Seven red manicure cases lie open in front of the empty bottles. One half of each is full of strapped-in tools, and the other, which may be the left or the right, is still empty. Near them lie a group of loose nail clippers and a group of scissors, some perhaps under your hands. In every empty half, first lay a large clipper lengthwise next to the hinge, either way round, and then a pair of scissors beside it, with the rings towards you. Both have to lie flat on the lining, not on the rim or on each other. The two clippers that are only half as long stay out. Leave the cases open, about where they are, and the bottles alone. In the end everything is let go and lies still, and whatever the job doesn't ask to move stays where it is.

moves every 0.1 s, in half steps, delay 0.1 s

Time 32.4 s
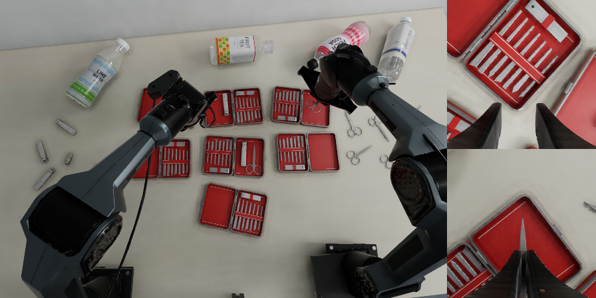C576 R559661324518597519575499434005 L469659309487597523578496562028

R406476501504470504496 L446498468495466490500
R408478501504470504496 L446500468497468492500
R406482499502470504496 L446500466497466492500
R404488499502470502496 L444502466497466492500
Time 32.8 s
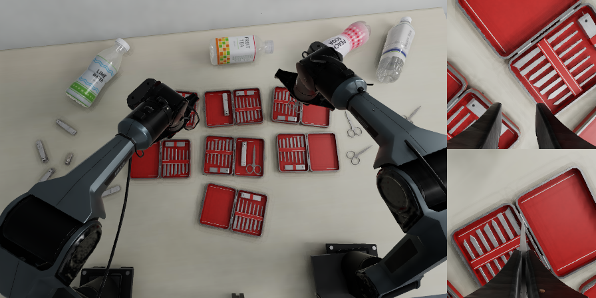C576 R545659324513596523585501447005 L460659303487598517566496575028

R406490497502470502496 L448502468497468492500
R406490497502470502496 L446504468496466494500
R404490497502468502496 L446504466496466494500
R408490497504470502496 L446504466496466494500
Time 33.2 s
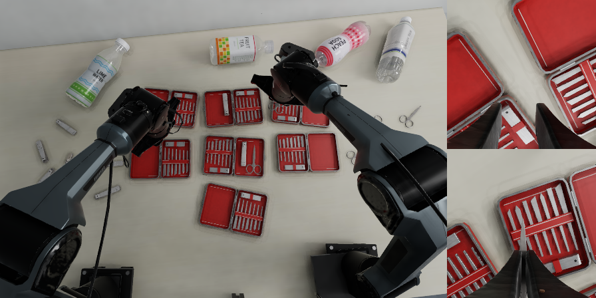C576 R530659324509596526592501462005 L451659298485598512552497585028

R406492495504470500496 L446506466496466494500
R404492495504470500496 L446506466496466496500
R406492497504470500496 L448508466498466496500
R408494497504468500496 L448508466498466496500
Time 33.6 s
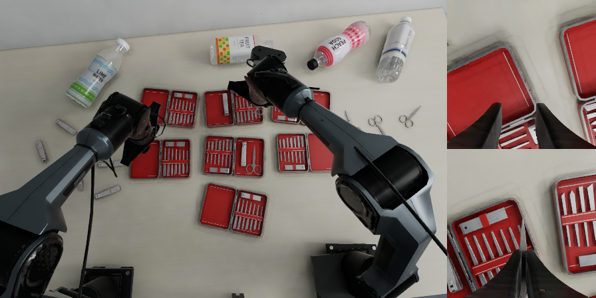C576 R516660324505596528597502477005 L442660293484599507537499593028

R408496497506468500496 L446510466498466498500
R408496495506468500496 L448510466496468498500
R408500495506468500496 L448512466496468498500
R416500496506468498496 L454512469498468498500
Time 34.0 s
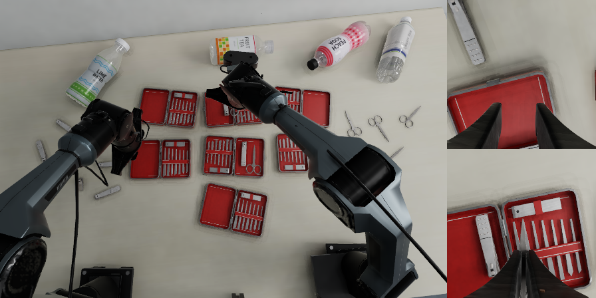C576 R502662323501595531600501494005 L434661288483599502520501598028

R426500497506472498496 L460510471498472498500
R438498498506476498496 L468508476500476498500
R460492499504484500496 L479506484500484498500
R476492500504492500496 L481508485500484498500
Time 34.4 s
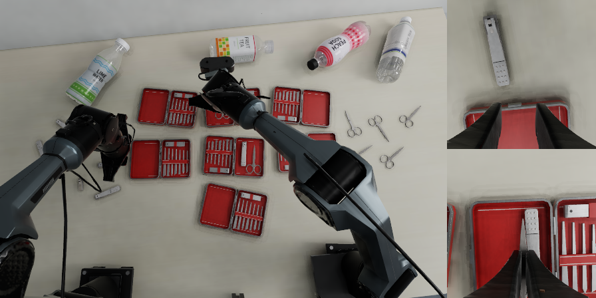C576 R492665322497595532600500507005 L428663284483599499507502600028

R486494501 L481508485500484500500
R488496501 L479510482500484500500
R488496501 L479508484500484500500
R486494501 L481508485500486500500
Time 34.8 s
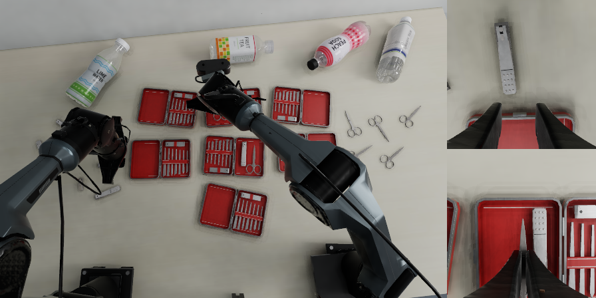C576 R492667322498595532600499508005 L426664283483599498501502600028

R486494503 L481508487500486500500
R484494503 L483508487500488500500
R486496501 L483506487500488500500
R486492501 L489504489500492500500
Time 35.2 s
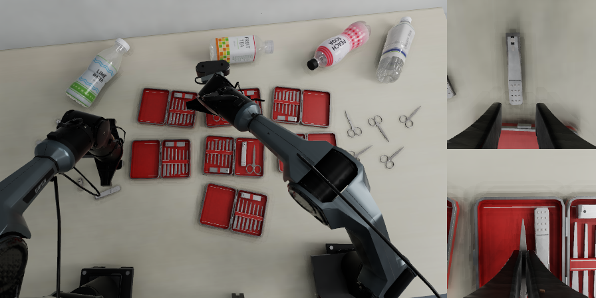C576 R492668322498595532600499508005 L423665281483599496494503600028

R486488503 L492504493
R488486501 L494502496
R488486501 L494502496
R488486501 L496502496
R488486501 L496502494
R490486503 L496502496
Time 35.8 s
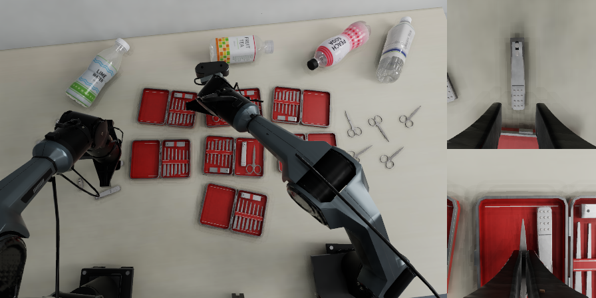C576 R491668322498595532600499509005 L423665281483598496492503600028

R492488503
R496488504
R498490504
R498492502
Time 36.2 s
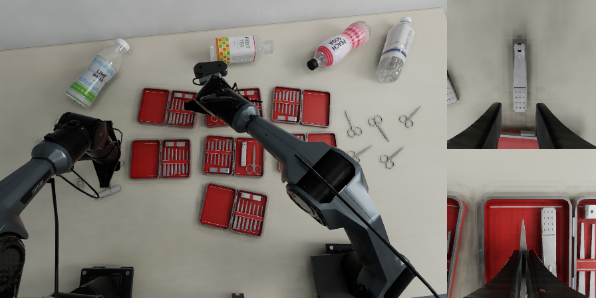C576 R490668322497594533600500509005 L422665280483599496492503600028

R498494502
R500496502
hold
hold
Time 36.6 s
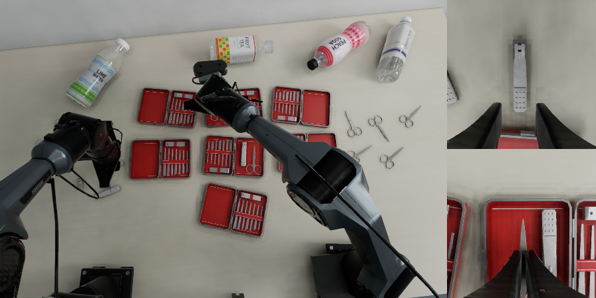C576 R490667322497594533600500509005 L422665280483599496492503600028

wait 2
R494510498 L478520498500498500500
R486520497 L456540497500494500500
R486520497 L458538497
R490526497 L474536498
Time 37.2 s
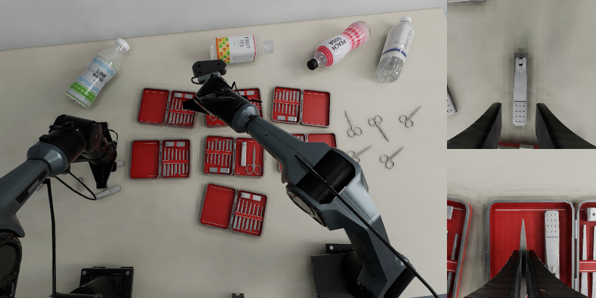C576 R488667322496594534600501509005 L417668280484599497487501599028

R498532496 L488532499
R500530496 L496528498
R502528496 L498524496
R504526494 L498518496
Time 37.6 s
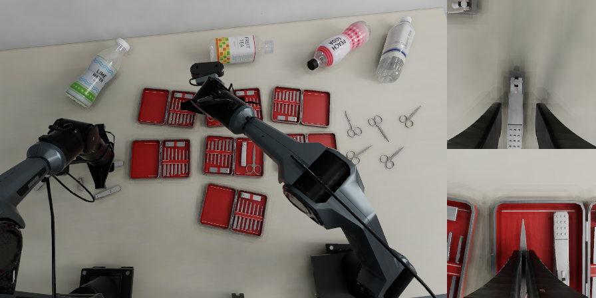C576 R487669323495594535600502509005 L416671281483599497488501599028

R507526492494500496496 L498514496
R507524492494500496496 L500514496
R507522492494500496496 L500514496
R506520494 L500512496
